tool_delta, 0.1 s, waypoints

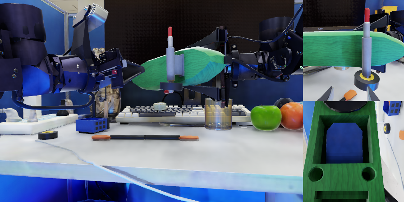R 77 -50 496, -98 2 19, 0 100 -9, 76. L -35 -38 426, 77 -10 63, 63 -6 -77, 36. Camera 111, 0 4 100, 100 0 0

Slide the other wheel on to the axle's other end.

R498485500502499492459 L488472481505493497503
